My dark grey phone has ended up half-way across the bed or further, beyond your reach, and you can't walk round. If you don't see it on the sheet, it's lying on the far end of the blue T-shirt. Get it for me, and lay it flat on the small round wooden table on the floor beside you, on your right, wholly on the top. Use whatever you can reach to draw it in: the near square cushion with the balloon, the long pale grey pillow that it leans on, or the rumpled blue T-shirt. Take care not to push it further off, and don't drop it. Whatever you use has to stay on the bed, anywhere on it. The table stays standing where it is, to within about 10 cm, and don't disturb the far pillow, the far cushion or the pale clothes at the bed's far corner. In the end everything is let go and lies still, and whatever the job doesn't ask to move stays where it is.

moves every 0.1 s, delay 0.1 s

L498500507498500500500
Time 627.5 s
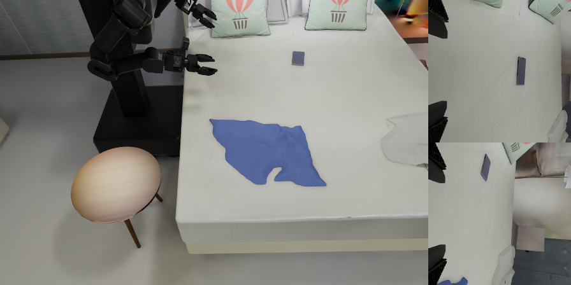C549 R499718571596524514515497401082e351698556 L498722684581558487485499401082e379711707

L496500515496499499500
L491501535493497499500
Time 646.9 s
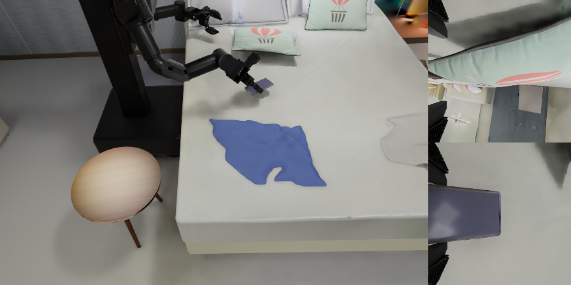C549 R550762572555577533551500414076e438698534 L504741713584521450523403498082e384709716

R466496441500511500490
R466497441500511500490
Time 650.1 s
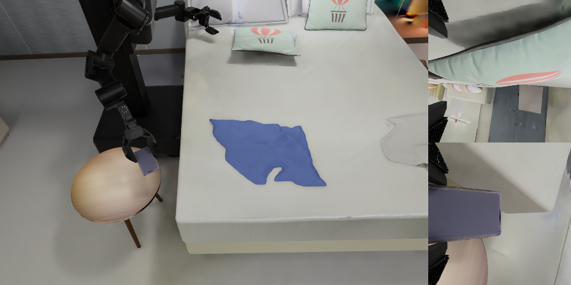C549 R407767453530576442411501455076e351698559 L504741713584521450523403498082e384709716

R445536505501511502490
R446537505501511502490
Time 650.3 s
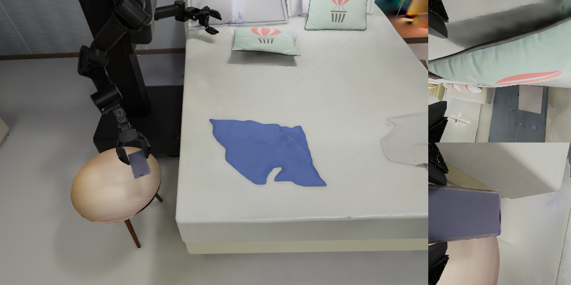C549 R397773453525576440407501463076e346693560 L504741713584521450523403498082e384709716

R448535505501511502490
R450534505501510502490e494492499
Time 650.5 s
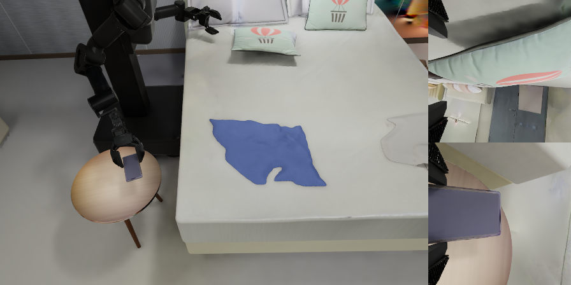C549 R388780454520576438405501470076e343690561 L504741713584521450523403498082e384709716

R457528504501508501490
R464523503501507501490
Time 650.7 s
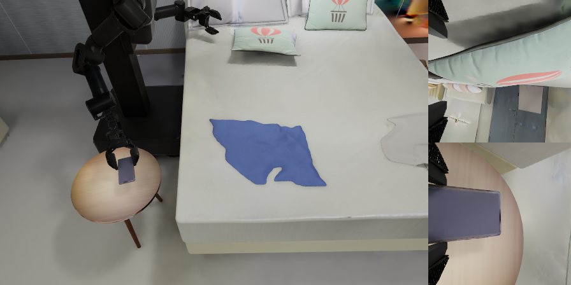C549 R379786455516576437403501477076e343689561 L504741713584521450523403498082e384709716

R477514502500505501490
R486509501500503501490e495491491
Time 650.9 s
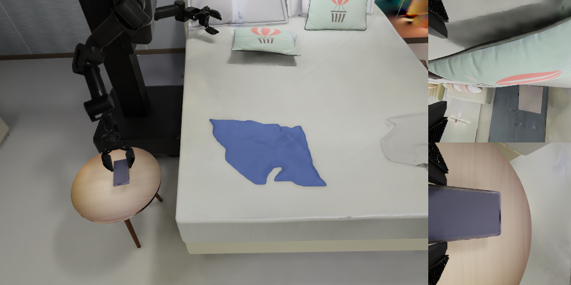C549 R372790455512577437402500481076e343689561 L504741713584521450523403498082e384709716

R493504500e494489490
R494501500
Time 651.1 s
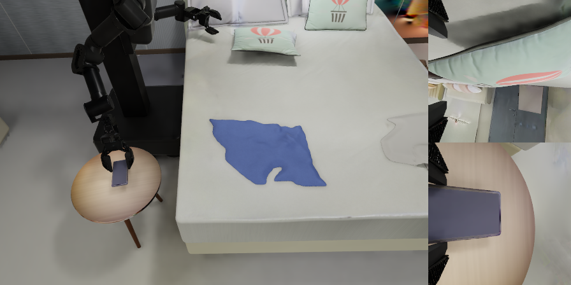C549 R371791455512576437401501483076e342689560 L504741713584521450523403498082e384709716

R496501501
R498500501
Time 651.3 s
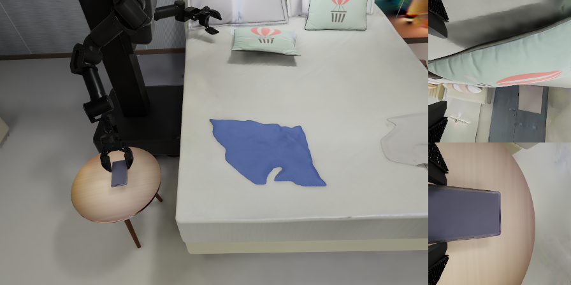C549 R371792455511577437401500483076e342688558 L504741713584521450523403498082e384709716

R498500500
R498499500
R498499500
hold
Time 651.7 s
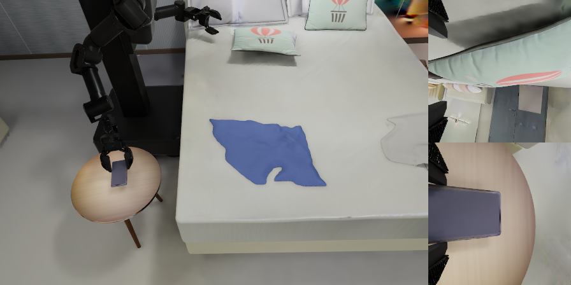C549 R370792455511577437401500483076e342688558 L504741713584521450523403498082e384709716

hold
hold
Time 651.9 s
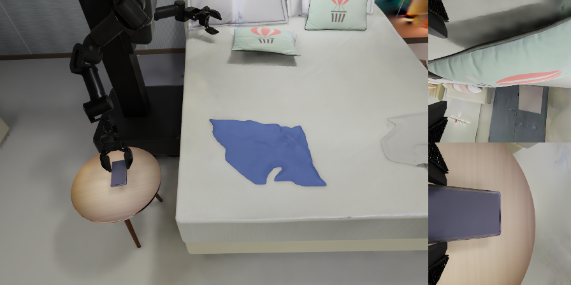C549 R370792455511577437402500483076e342687559 L504741713584521450523403498082e384709716

R500503502
R499506505
R499514511
R500520517e499497497
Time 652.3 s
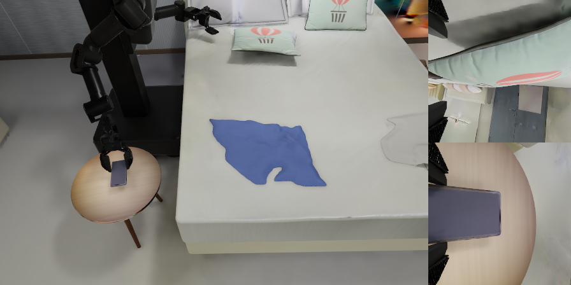C549 R369793456510576436401499483076e342688559 L504741713584521450523403498082e384709716

R501521516e499496492
R498519513
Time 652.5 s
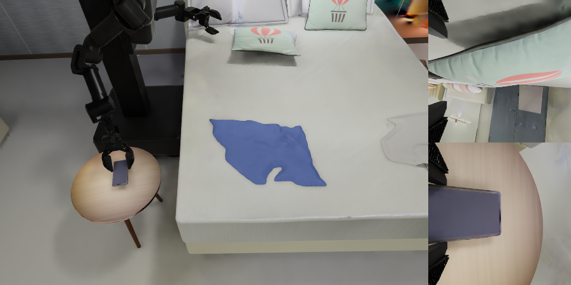C549 R370797459511576436401500483076e342688559 L504741713584521450523403498082e384709716

R497515506
R501513502
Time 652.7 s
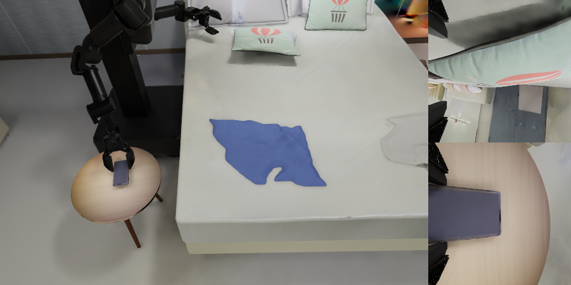C549 R369800461510577437401499483076e342688558 L504741713584521450523403498082e384709716

R502508500e501496485
R502505500e498491482
